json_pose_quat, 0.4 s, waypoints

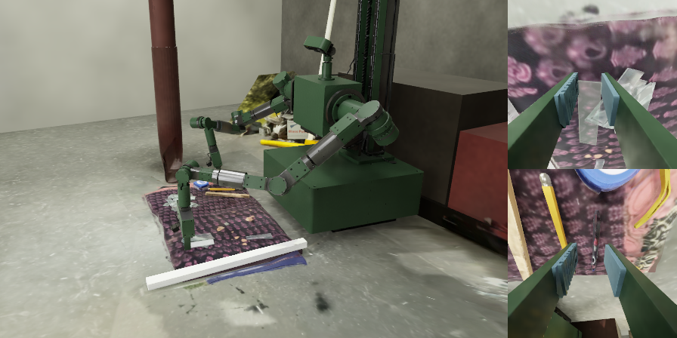R 342 -413 61, -20 3 -98, -16 -99 0, 32. L 632 147 25, -1 -8 -100, -7 -99 9, 26. Camera 900 1614 861, -32 -88 -34, -94 34 0
{"right": {"position": [0.342, -0.413, 0.061], "rotation": [0.006, -0.992, 0.079, 0.101], "gripper": 0.032}, "left": {"position": [0.632, 0.147, 0.025], "rotation": [0.043, 0.998, -0.037, -0.005], "gripper": 0.026}}

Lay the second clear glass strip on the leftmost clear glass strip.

{"left": {"position": [0.631, 0.147, 0.047], "rotation": [0.045, 0.998, -0.037, -0.003], "gripper": 0.012}}
